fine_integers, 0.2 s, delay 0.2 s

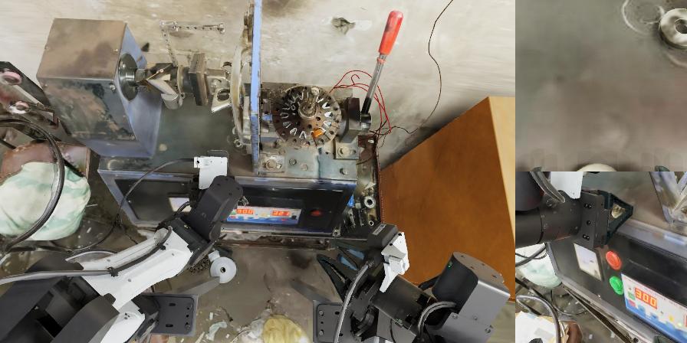R 135 -122 187, 53 73 -43, 62 -68 -39, 40. L 308 100 17, 76 1 -65, 1 -100 -1, 41. Camera 117 -1 710, 28 1 -96, 5 -100 0
13462,-12217,18730,-21299,-5356,-10702,3993,30774,9984,1681,-28402,-130,-13145,4084

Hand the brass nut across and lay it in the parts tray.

13456,-12210,18729,-21298,-5344,-10688,3936,30684,9913,1221,-28586,-47,-12980,4154
